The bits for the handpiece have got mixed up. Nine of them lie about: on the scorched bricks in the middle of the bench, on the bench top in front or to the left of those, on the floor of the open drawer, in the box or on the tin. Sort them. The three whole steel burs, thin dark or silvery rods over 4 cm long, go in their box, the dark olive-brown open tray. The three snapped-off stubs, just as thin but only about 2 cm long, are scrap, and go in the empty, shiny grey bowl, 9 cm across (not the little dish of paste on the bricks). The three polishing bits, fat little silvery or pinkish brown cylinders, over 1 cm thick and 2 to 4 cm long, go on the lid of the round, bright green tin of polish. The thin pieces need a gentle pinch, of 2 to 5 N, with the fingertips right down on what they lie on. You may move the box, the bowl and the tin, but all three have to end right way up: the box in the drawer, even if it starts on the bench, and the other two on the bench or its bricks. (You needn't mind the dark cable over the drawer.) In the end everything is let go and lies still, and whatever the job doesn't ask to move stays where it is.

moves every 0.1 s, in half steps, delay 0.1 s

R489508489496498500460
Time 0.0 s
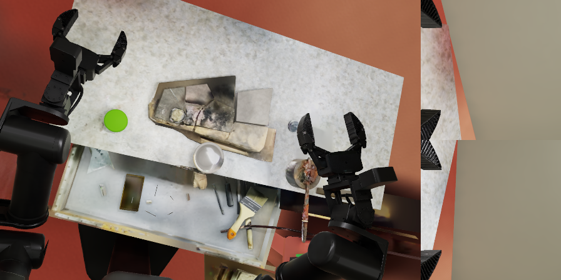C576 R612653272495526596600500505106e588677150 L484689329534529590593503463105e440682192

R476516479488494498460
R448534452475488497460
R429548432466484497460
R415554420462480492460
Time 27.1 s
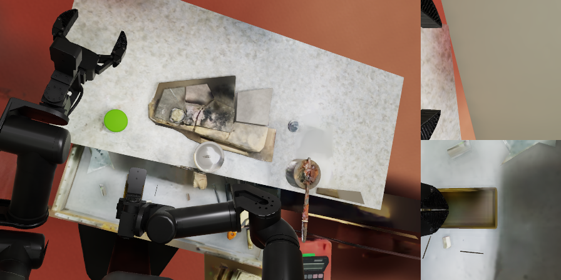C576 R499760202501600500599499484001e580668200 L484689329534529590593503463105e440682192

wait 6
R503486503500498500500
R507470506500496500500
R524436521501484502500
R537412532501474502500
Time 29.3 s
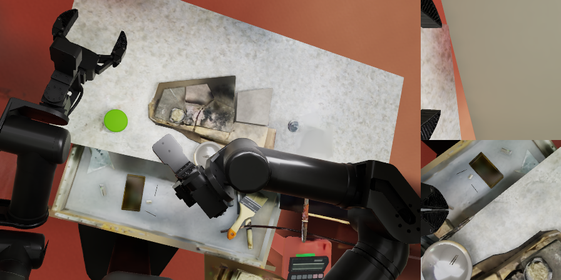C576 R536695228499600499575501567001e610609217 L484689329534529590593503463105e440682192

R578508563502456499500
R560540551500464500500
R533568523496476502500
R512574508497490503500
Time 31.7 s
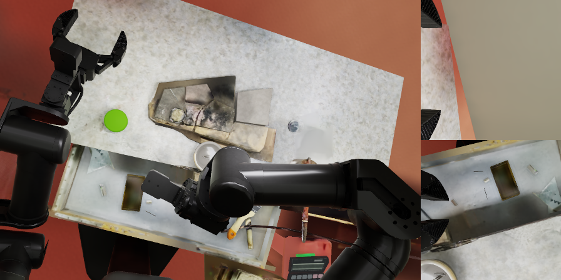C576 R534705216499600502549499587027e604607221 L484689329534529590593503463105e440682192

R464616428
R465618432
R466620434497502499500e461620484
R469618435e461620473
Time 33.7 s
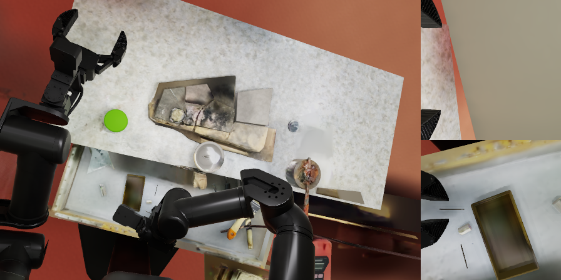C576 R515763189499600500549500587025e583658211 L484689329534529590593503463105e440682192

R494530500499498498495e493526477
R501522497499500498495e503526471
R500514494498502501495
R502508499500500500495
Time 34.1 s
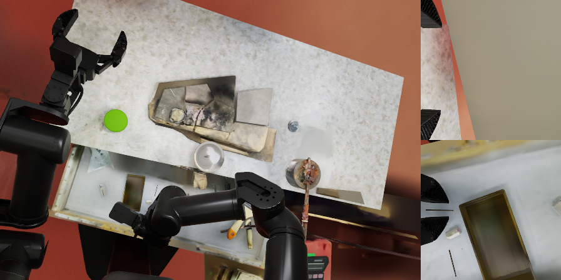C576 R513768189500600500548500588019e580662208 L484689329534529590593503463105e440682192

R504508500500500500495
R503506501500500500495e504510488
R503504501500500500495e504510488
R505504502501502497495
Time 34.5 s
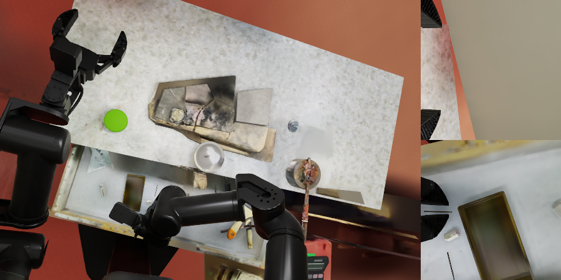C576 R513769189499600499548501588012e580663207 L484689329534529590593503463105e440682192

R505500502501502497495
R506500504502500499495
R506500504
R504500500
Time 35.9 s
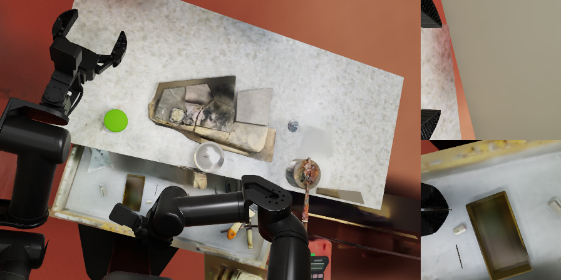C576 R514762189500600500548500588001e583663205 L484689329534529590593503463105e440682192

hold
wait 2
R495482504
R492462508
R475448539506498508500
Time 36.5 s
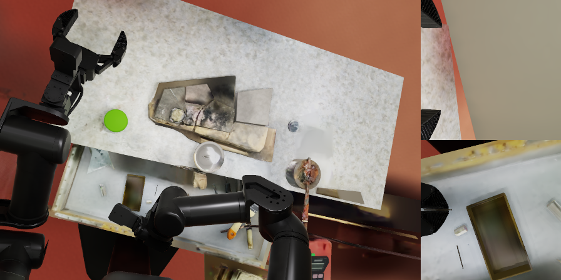C576 R514760189500600499548501587002e584662206 L484689329534529590593503463105e440682192

R459444563510498513500e505486513
R446470583511500517500e496494510
R437498589510500520500
R457540563508500514500
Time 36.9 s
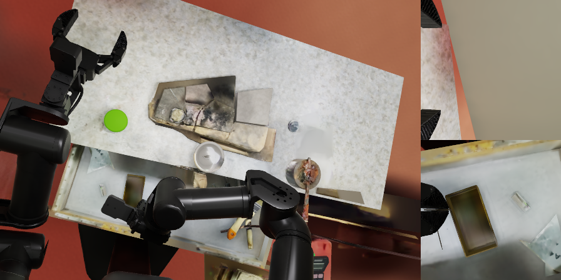C576 R505752201489599505547501588002e584660208 L484689329534529590593503463105e440682192

R476568540507500506500
R493564509
R498544496e488524477
R499522498e498518479
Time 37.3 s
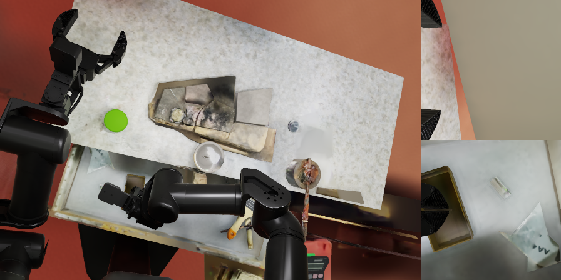C576 R500763209485598509547499588002e580662208 L484689329534529590593503463105e440682192

R500508494
hold
hold
hold
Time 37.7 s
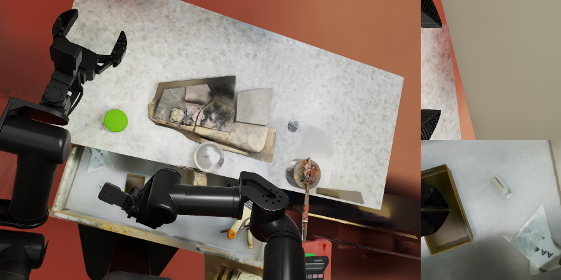C576 R500764208485598508547500588002e579664206 L484689329534529590593503463105e440682192

hold
R501500502500500500514
R501502502500500500508
R503482501501502502505
R506462500
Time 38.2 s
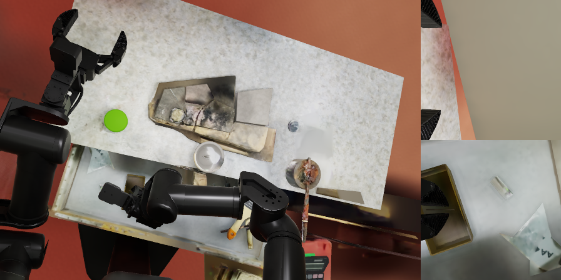C576 R500764208485598508547500588010e581664205 L484689329534529590593503463105e440682192

R533448497503518507500
R559444497507534512500e606500432
R607466486513554516521e646496372
R625484478517568521521
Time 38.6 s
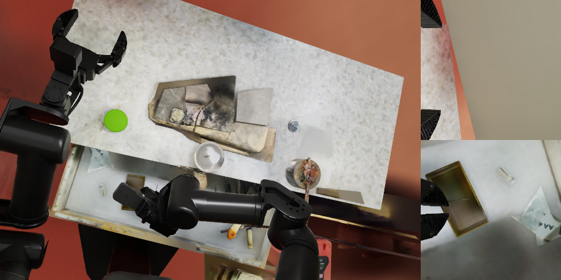C576 R509755209481597517562499578012e595662196 L484689329534529590593503463105e440682192

R646500465517572519516
R641500463518572518506
R621518463515560511500
R596538460511546506500e521480400
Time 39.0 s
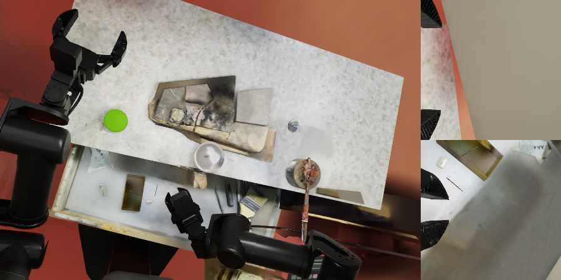C576 R537754208483589542592499538030e620655166 L484689329534529590593503463105e440682192

R557538474508528503500e501498439
R535534481503518501500
R509516496503508501500
R502506499
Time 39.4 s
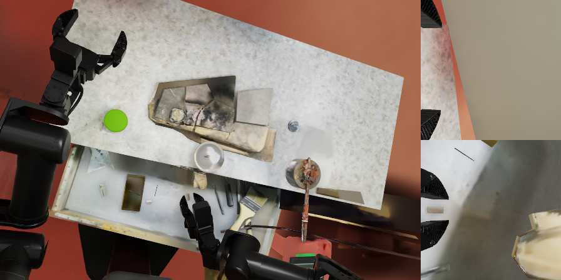C576 R548760203490587549598500520030e621653154 L484689329534529590593503463105e440682192

hold
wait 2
R498512505501500502494
R497524508501500502494
R496528506500500500495
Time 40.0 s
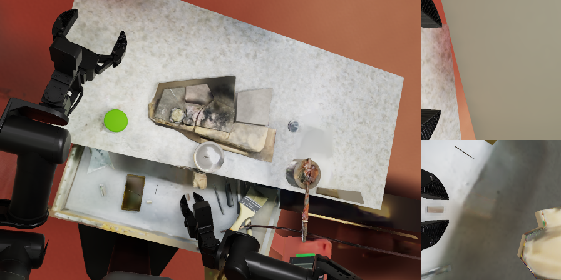C576 R548762204490586549598500520028e621654154 L484689329534529590593503463105e440682192

R495526504
R496518502
R498510501
R498504501500500500494
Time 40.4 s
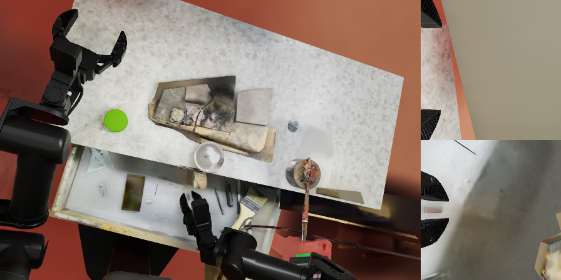C576 R548766204490586549598500520025e619656155 L484689329534529590593503463105e440682192

R498502501500500500494
R498500501500500500488
R498500501500500500489
R498500501501500502490
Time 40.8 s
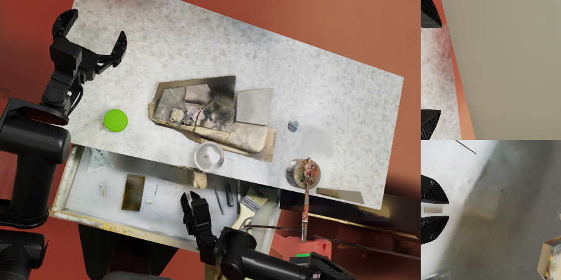C576 R548767205490586549598500520015e618657155 L484689329534529590593503463105e440682192

R497500499500500500492
R499500498500500500494
R500500500498500501495
R500500500498500501495
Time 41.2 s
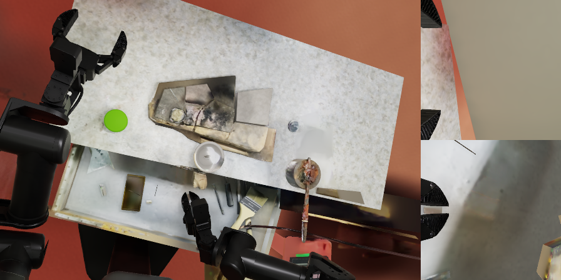C576 R548767205490586549598500520010e618657155 L484689329534529590593503463105e440682192

R502500499500500500504
hold
hold
hold
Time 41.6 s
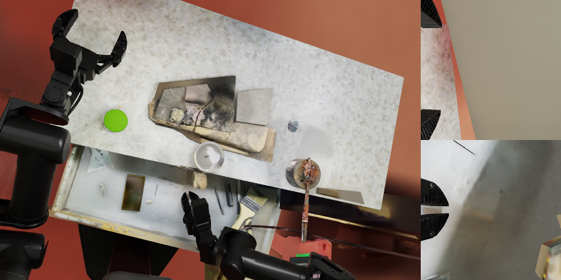C576 R548767205490586549598500520010e619656155 L484689329534529590593503463105e440682192

hold
R500484500
R500466500
R495424504500496500500
R492392508500494500500
R485368517503492501500
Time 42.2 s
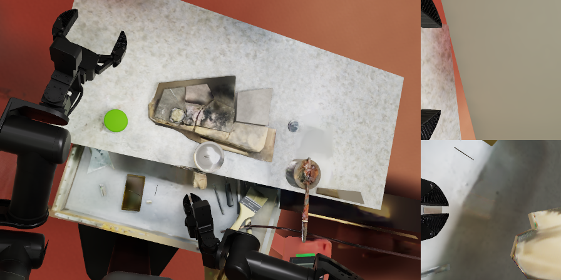C576 R548757204490587548598500521010e622652155 L484689329534529590593503463105e440682192

R482362520503490503500
R483358522503490503500
R486358523503490501500e526448494
R483358527503488501500e520456500
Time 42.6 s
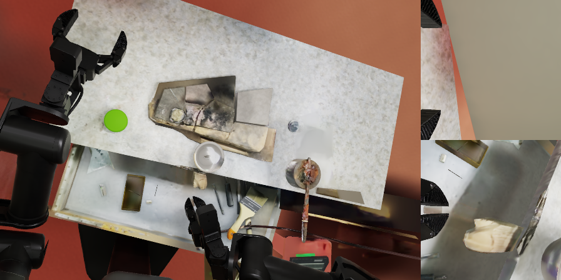C576 R545731206486587547596500527010e629640155 L484689329534529590593503463105e440682192

R480358530504486500500
R459384554507468501500
R441410577507452501500
R424438605509438501500
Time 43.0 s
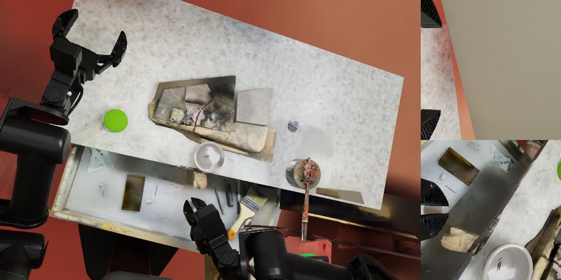C576 R539708210478588541590502544010e631635162 L484689329534529590593503463105e440682192

R413456618509430501500
R410464622509428501500
R411466619507428501500e419504655
R411468615506430500500e413486640
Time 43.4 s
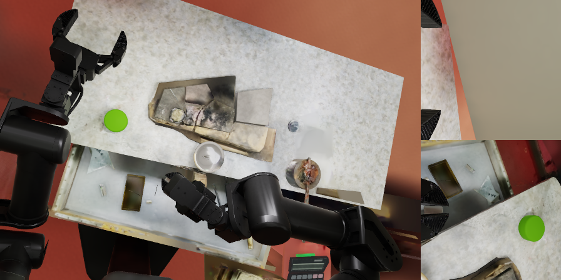C576 R521701229458587526557502582010e621639191 L484689329534529590593503463105e440682192

R410468611504430500500
R407470606504426498500
R403474605501418497500e414394616
R411488600502420495500e405402604
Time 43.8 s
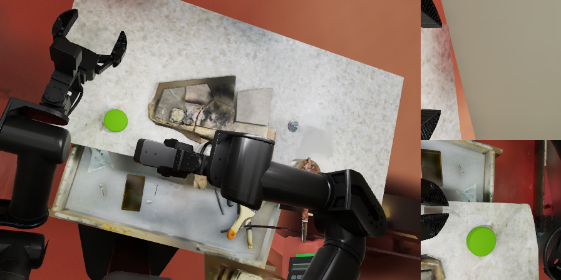C576 R504696247448585508518502598010e607633212 L484689329534529590593503463105e440682192

R430506592505424491500e397426586
R461524564504448490500e421460554
R486530534501478493500
R495518509499494498500
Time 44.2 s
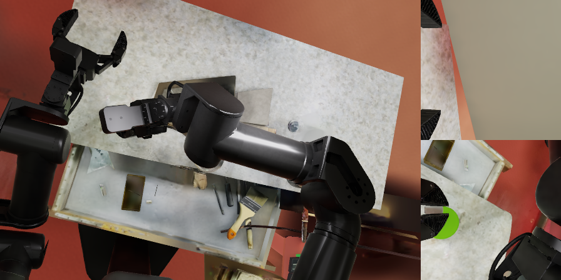C576 R492696261451586489478500598010e593622226 L484689329534529590593503463105e440682192

R497506503
hold
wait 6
R487510495
R475520491
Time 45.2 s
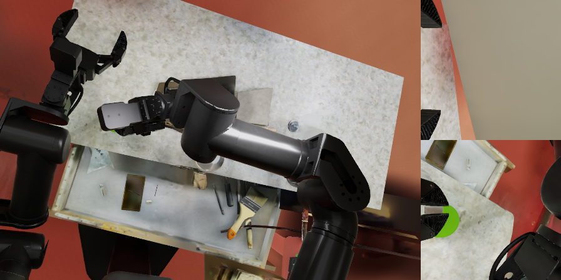C576 R491698262451587488477500597010e591623227 L484689329534529590593503463105e440682192

R476528488 Le469494509
R484528494 Le461492510
R493520499 L505502485495512504460
R497510499 L515504468491522504460
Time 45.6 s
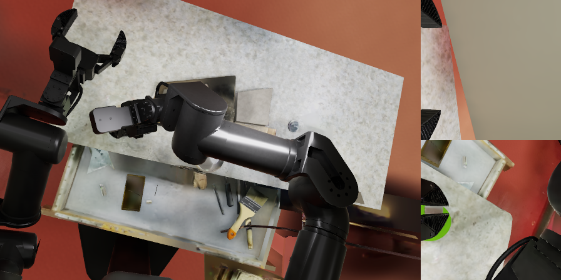C576 R487703260451587488477500597010e588625227 L484689328536529589592503462104e434681193

R500504500500500500514 L518500434486546512460
R500502500500500500507 L527504404477566518460e369446533
R500484500500500500505 L525500392478574526460e359424552
R502468499 L528500391482578529461
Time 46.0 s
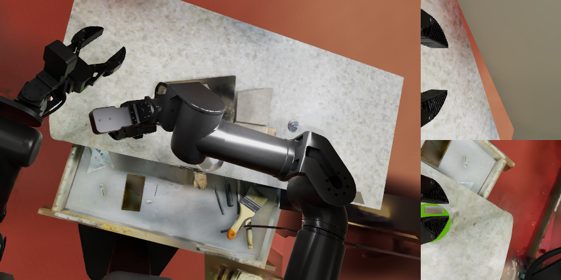C576 R487703260452587488477500597018e588625227 L490690313562544565571503430054e418674198

R520444496 L534504384485582532474
R543434493 L532506385489582535487
R583444487e579482465 L532508385492582538500
R610462478e601490445 L530508386496580538500
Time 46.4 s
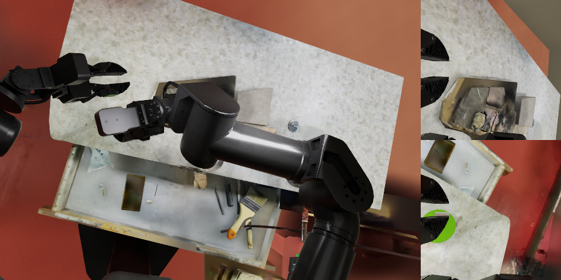C576 R493694259452587488476500597018e594621225 L497691289574565517518505402022e401657212

R627476471 L530508386503580538500
R625476468 L532508383508582536500
R627476471 L532518383511580532500
R627478471 L532526385515580531500
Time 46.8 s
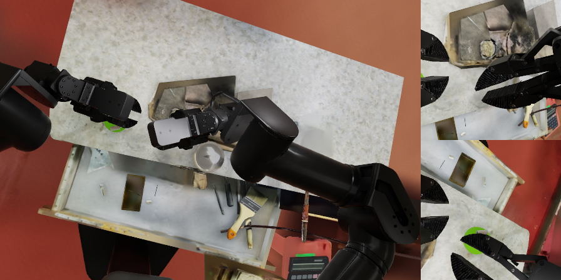C576 R517688253451586488476500597018e614618211 L504692265553583482460505409021e403647227

R629478471 L533532382518580527500
R629478471e568494392 L533532382521578526500
R627484471e555500393 L530538379524578522500
R620490472 L529538377525580518500
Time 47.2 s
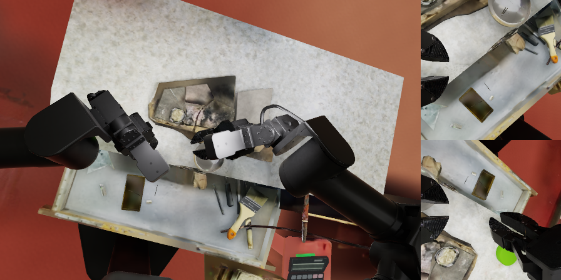C576 R543684247452587488476500597018e628614192 L511698243521595476416505446021e416647238

R603506477 L523564389521572515500e569492541
R586520482 L521586400519564509500e566492533
R556524483 L507616428514544507500
R537516489 L499636446509530505500
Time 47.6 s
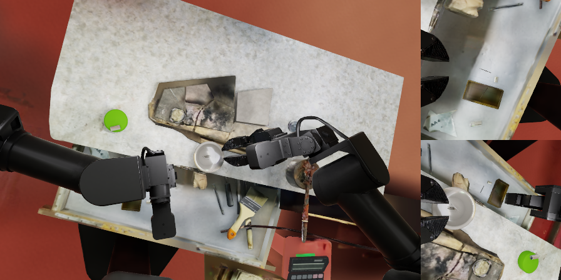C576 R561686243451587489476499597018e634614178 L518710224504599489400503492021e430649245

R515506494 L492646454505522507500
R507504497 L491646452502522506500
L492646454502520504500
L490646454502520504500
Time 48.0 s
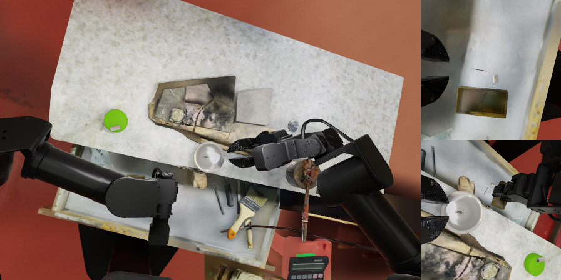C576 R564687242451587488476500597018e635614175 L521736218502600498401502511021e438655242

L488626460500516504500
L484608466500512504500
L484576476497506503500
L479554481494502502500
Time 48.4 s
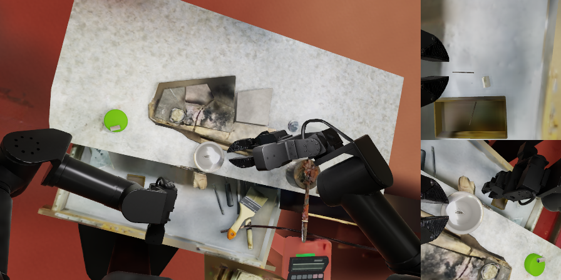C576 R565687242451587488476500597018e635614175 L522758213501600502403501523021e446662237

L483530490494498502500
L480518489494496502500
L484510487494496502500
L482510488494498502500
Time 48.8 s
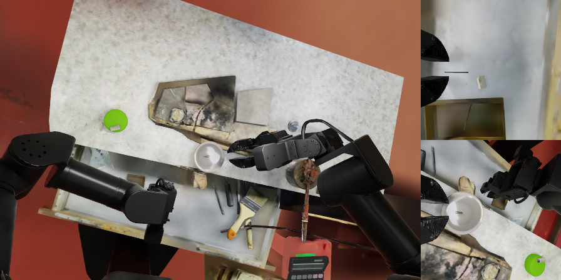C576 R565687242451587488476500597018e635614175 L522762212501600503403500524021e447663236

L482510488492498501500
L483510490492498501500
L488508496
L495504498
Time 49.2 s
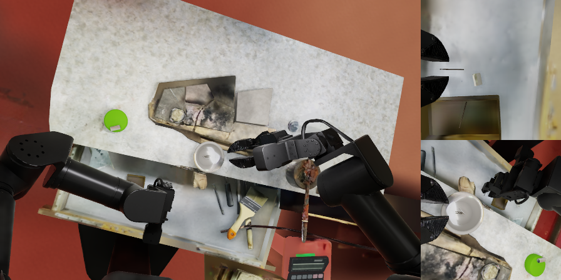C576 R565687242451587488476500597018e635614175 L521763211500600500403500523021e446663236

L496502500
hold
hold
hold
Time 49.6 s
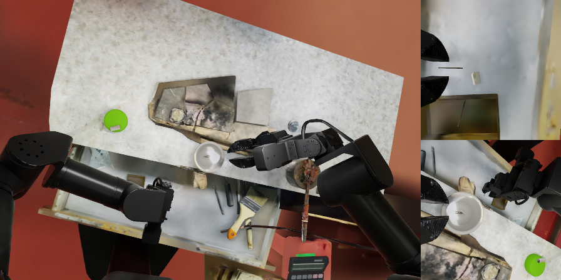C576 R565687242451587488476500597018e635614175 L520763211500600500403500523021e446663236

hold
L498506496500500500495
L500512494500500500495
L501514491500500500495
L502512488500500500495
L502512488
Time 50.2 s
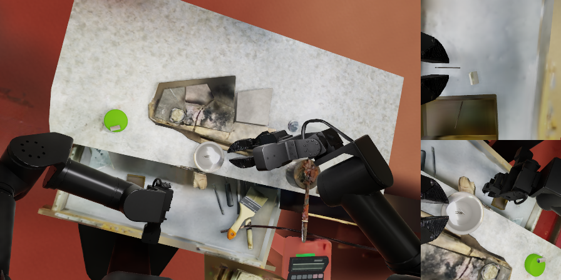C576 R565687242451587488476500597018e635614175 L520765210500600500403500523016e446664235

L501514491
L500516496
L501510497
L500504496e497510488
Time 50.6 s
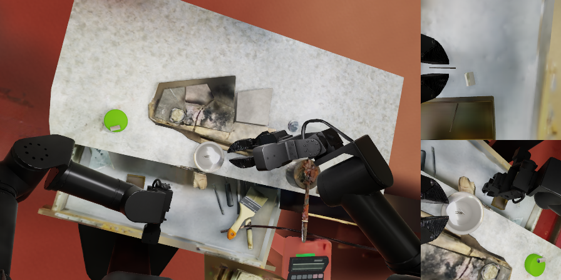C576 R565687242451587488476500597018e635614175 L520767209500600500403500523013e447665234

L502502495e495510487
L499504498
L500504500
hold
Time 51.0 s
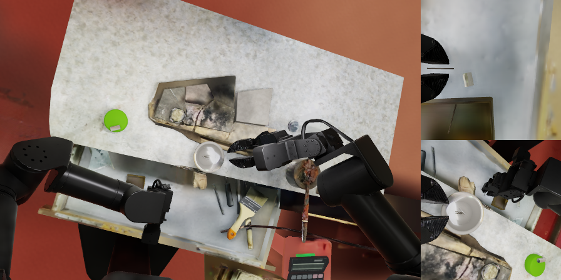C576 R565687242451587488476500597018e635614175 L520768209500600500403500523013e446666233

L501504497
L504504498
L503504497
L500500500
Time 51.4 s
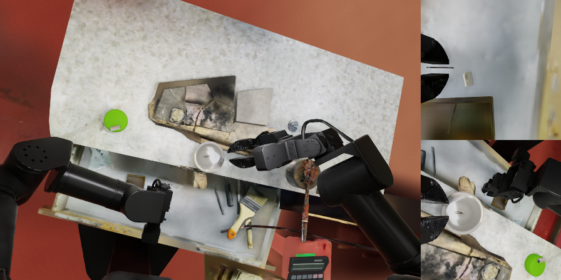C576 R565687242451587488476500597018e635614175 L520769209500600500403500523013e447666233

L500500500
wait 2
L500502500
hold
L500502500500500500495
L500502500500500500495
L500502500500500500495
hold
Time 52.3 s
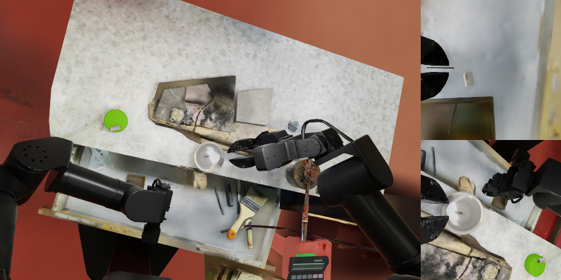C576 R565687242451587488476500597018e635614175 L520769209500600500403500523008e447666233

hold
hold
hold
hold
L501492497500500500495
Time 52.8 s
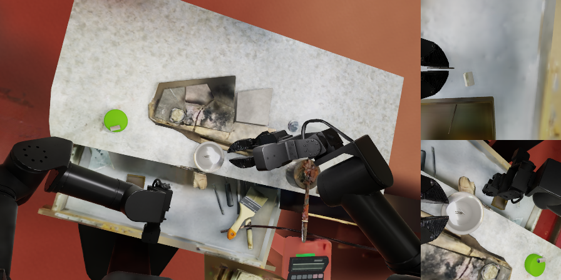C576 R565687242451587488476500597018e635614175 L520769209500600500403500523005e446666233

L501482497500500500495
L502466499
L503456503
L503470503
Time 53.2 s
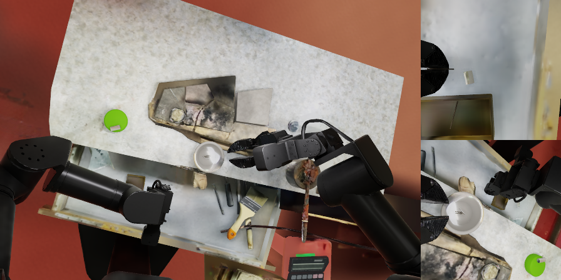C576 R565687242451587488476500597018e635614175 L519765209499600500403500523001e446665234

L503490501
L501498502500498500509
hold
hold
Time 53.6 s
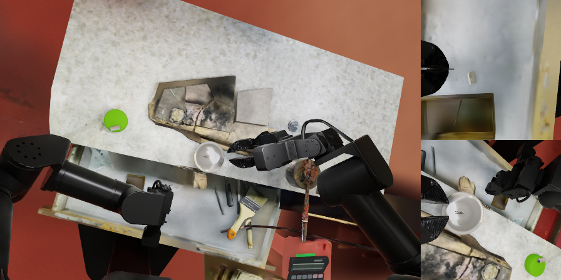C576 R565687242451587488476500597018e635614175 L520762209500600500403500523001e444664234

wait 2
L492488497500492500500
L484476494500482500500
L460468482500458500500
L441464473499436498500
